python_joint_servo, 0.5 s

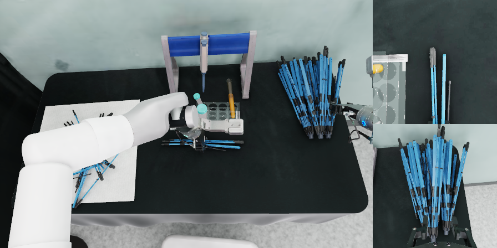R joints 40 69 -41 -98 101 46 -35, 531 -396 182, 64 -2 -77, -5 -100 -2, 40. L joints -90 14 125 -67 -57 30 -33, 477 13 26, 9 -24 -97, -99 2 -10, 20. Camera 152 -11 876, 42 10 -90, 3 -100 -9
right.servo_j([0.696, 1.207, -0.723, -1.705, 1.757, 0.797, -0.607])
right.gripper.move(0.040)
left.servo_j([-1.564, 0.243, 2.176, -1.177, -0.994, 0.524, -0.569])
left.gripper.move(0.020)

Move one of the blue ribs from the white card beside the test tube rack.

left.servo_j([-1.552, 0.236, 2.178, -1.166, -0.991, 0.520, -0.563])
left.gripper.move(0.035)
